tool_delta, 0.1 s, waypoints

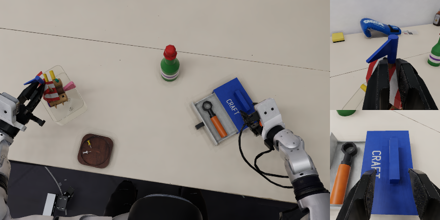R 231 900 238, -40 57 71, 87 0 49, 38. L -298 765 261, 48 10 87, 88 0 -48, 9. Camera 970, 0 97 25, 100 0 0

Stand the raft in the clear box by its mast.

R501500500500501500499 L489490497510498500491
